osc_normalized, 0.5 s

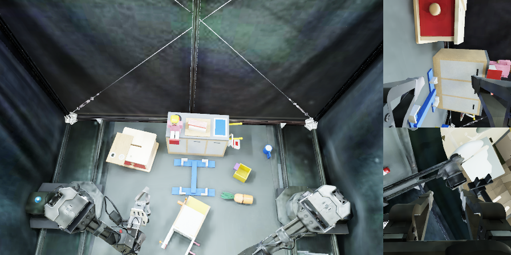R -308 17 188, -42 80 -43, -86 -20 47, 39. L 41 172 110, 97 -10 -24, 24 -4 97, 64. Camera -214 14 1245, 44 -1 -90, 2 -100 2

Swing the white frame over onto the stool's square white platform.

[0.026, 0.065, -0.283, 0.148, -0.069, -0.325, -0.22, -0.142, -0.190, 0.001, -0.031, 0.083, -0.333, -1.00]
